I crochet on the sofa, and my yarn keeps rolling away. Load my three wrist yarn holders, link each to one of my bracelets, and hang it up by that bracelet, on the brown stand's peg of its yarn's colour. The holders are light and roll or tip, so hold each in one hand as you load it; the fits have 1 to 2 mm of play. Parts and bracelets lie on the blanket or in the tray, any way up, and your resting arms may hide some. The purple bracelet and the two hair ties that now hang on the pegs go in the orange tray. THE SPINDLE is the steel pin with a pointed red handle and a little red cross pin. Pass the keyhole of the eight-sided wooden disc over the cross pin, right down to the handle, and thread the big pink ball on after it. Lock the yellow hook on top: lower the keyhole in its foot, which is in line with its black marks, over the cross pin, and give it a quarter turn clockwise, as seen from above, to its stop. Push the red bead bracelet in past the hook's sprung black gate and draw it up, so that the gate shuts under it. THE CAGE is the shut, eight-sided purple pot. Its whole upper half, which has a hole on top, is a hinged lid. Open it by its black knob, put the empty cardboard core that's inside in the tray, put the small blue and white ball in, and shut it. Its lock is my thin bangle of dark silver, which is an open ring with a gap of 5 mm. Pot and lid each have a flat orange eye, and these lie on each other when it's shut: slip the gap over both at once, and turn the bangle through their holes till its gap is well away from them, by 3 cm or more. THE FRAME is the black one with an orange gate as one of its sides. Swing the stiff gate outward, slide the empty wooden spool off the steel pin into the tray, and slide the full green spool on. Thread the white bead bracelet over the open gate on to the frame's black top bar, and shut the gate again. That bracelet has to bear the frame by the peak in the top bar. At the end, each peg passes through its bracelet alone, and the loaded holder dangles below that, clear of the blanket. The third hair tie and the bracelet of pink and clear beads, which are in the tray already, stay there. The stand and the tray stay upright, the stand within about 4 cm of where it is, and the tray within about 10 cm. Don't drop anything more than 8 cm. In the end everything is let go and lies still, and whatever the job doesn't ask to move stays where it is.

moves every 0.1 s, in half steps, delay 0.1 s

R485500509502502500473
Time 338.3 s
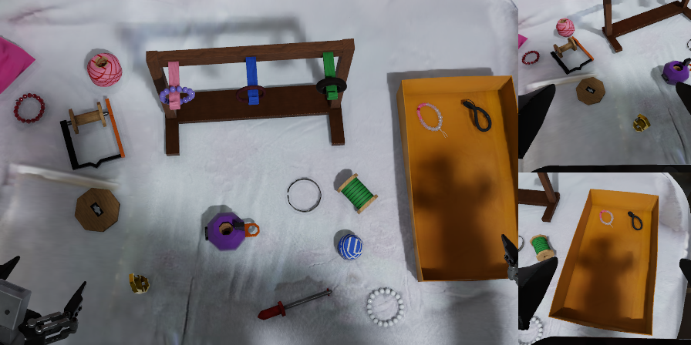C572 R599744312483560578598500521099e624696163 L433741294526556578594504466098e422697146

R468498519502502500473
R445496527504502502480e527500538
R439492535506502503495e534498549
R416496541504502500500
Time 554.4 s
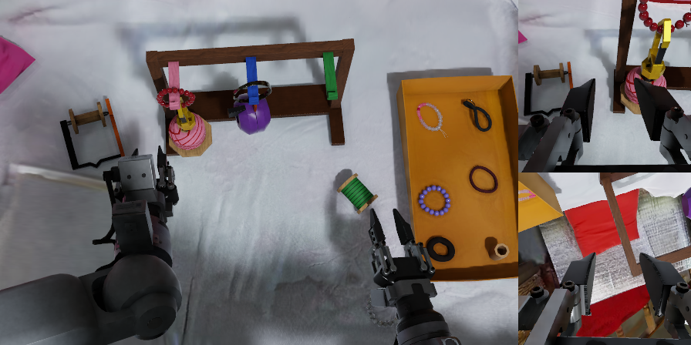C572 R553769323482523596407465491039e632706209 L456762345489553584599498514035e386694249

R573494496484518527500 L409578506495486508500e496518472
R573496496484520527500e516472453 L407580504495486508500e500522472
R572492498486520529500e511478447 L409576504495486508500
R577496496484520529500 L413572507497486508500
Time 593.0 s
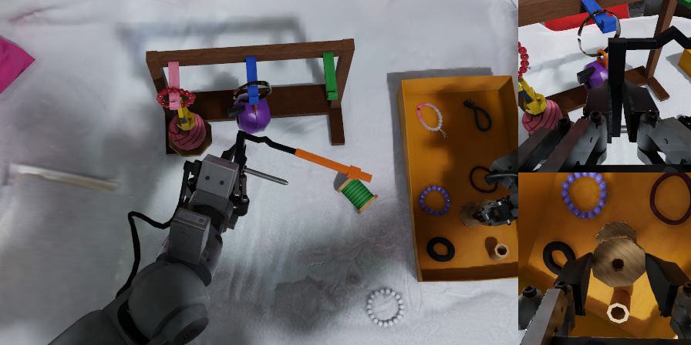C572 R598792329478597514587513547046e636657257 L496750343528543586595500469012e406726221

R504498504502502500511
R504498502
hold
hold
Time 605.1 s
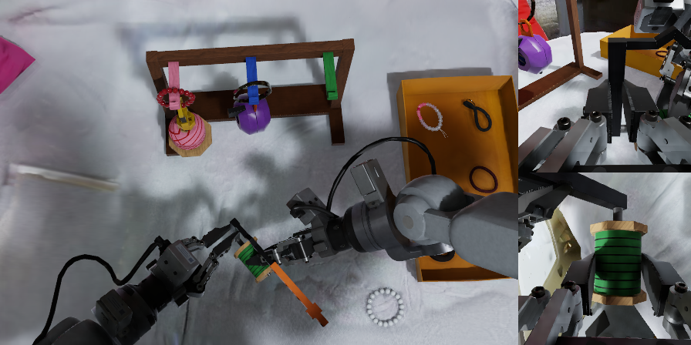C572 R499777305419558487547576545037e615674276 L495764315572520566567501426012e386705209

R493498509
R498498504
R500498502500502500514
R500500502500502500514
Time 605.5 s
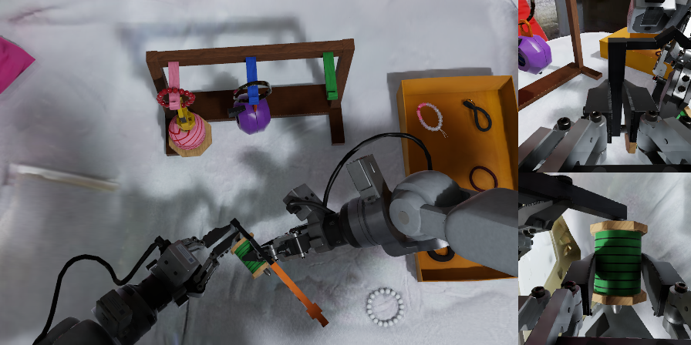C572 R498777306419558488547576545038e614674276 L495764315572520566567501426012e386705209

R500500500500500500513e498492504
R500500498500500500505e496492506
hold
hold
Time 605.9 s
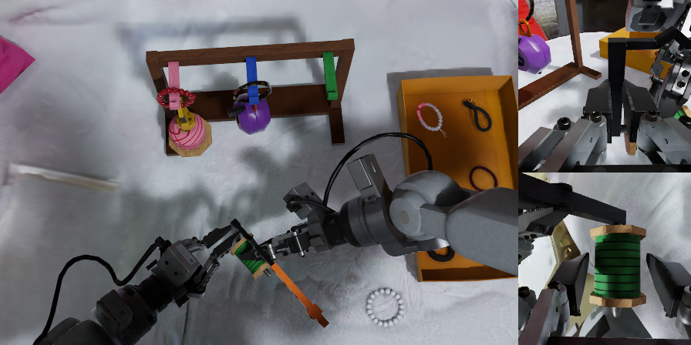C572 R498777307419558489548576545050e614673277 L495764315573520566567501426012e386705209

R500500496
R500500496
hold
hold
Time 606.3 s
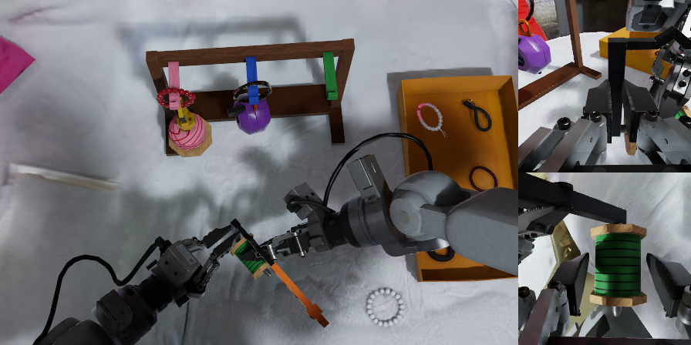C572 R498777306419558489548576545050e614672277 L495764315573520566567501426012e386705209

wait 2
R528482504
R554462507
R578460507504500496539
R583464497508500495539
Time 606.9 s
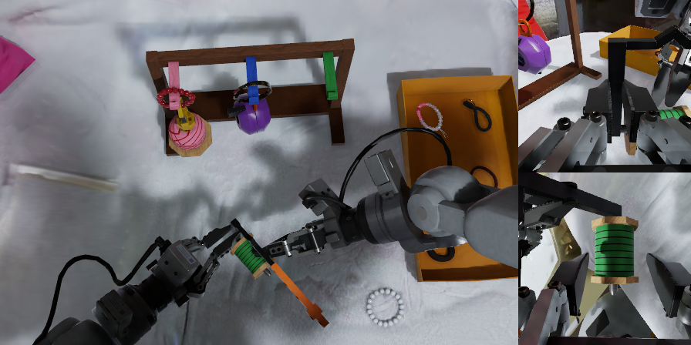C572 R503774307419558489548576545050e618669275 L495764315572520566567501426012e386705209

R584498475519504490528
R580528461529506484510
R575542440530504482500
R573538442532504483500e562504413
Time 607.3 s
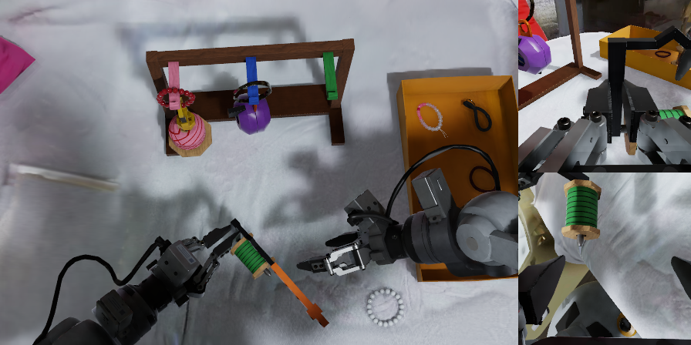C572 R523775304426567503557561555088e632663262 L495764315572520566567501426012e386705209

R575538446532506483500e556510408
R571540444529506484500
R573540446529506484500
R577544444530506482500
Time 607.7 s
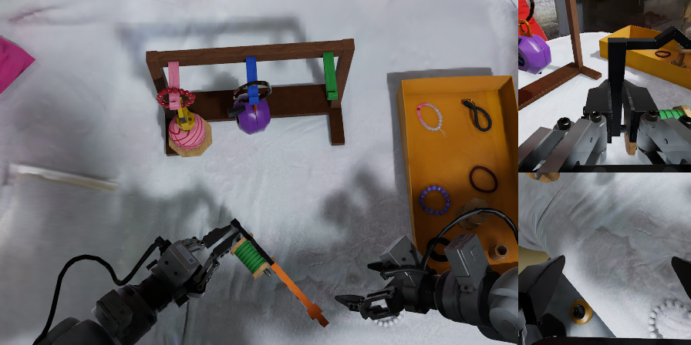C572 R540783296436573523566537565089e642663246 L495764315572520566567501426012e386705209

R575544444528506482500
R571542446527506484500e520516435
R564538451523506486500e515518445
R560536457521506486500
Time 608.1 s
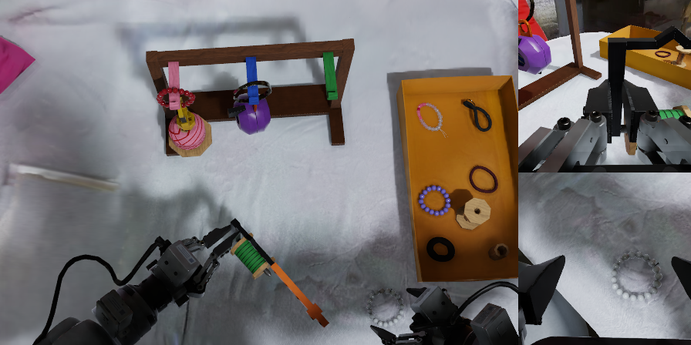C572 R555791287446573542572513568089e646664233 L495764315572520566567501426012e386705209

R545526472517504489500
R537526471511504491500
R521516486506502495500
R507510491
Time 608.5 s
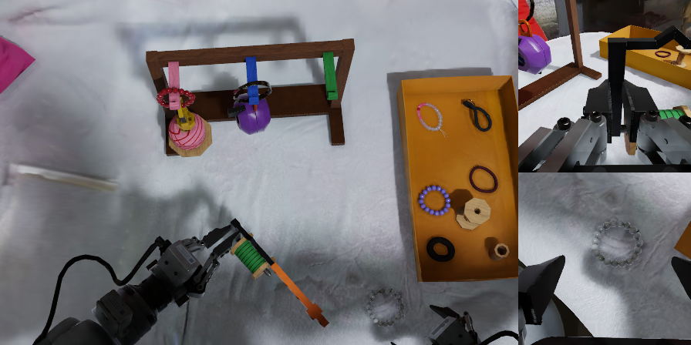C572 R563795282453571552575500566089e647666229 L495764315572520566567501426012e386705209

hold
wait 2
R497516510506484499500
R494530520514470497500
R498544528515470493500
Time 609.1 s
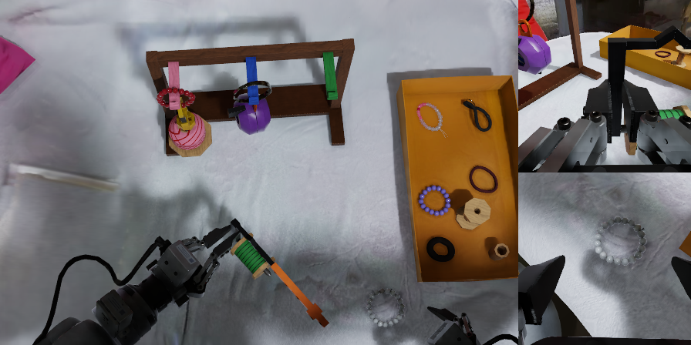C572 R562797282449569551569498572089e646668231 L495764315572520566567501426012e386705209

R494548526511476493500
R495530516506486497500
R493524513
R487524513
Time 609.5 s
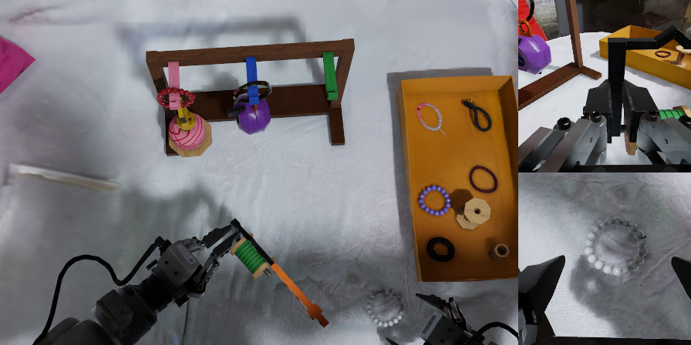C572 R561804287444567548559491580089e643673239 L495764315572520566567501426012e386705209

R483520515
R489516513e492520505
R491514509e494516501
R493510507
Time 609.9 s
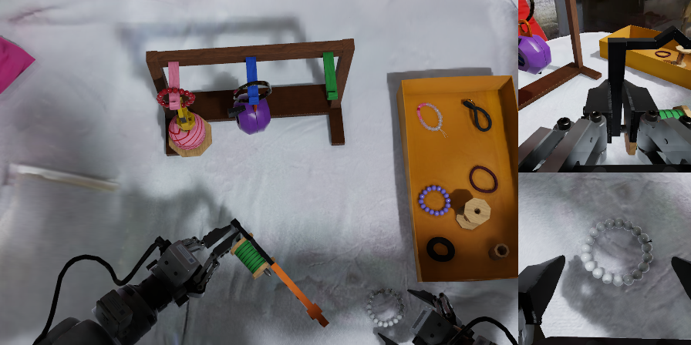C572 R558808289444567548558490581089e641677241 L495764315572520566567501426012e386705209

R494510505
R493510507
R493512507
R493510507
